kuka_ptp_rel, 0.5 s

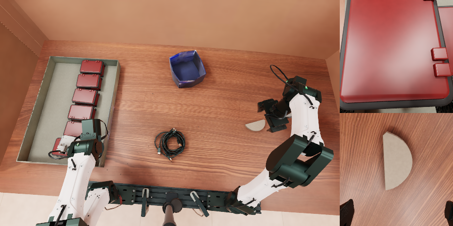R joints -20 116 96 -73 -1 49, 346 -383 101, -5 4 -100, -94 -33 4, 87. L joints 11 64 34 -49 -35 -68, 164 381 94, 4 59 -80, 99 -11 -3, 72. Camera 74 20 893, 33 1 -94, 7 -100 1

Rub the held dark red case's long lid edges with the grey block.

R: PTP_REL {A1 0.05, A2 -0.12, A3 -0.07, A4 0.03, A5 0.03, A6 0.06}
R: GRIP(87.6)
L: PTP_REL {A1 0.42, A2 1.52, A3 -1.40, A4 2.55, A5 0.02, A6 -0.19}
L: GRIP(31.0)
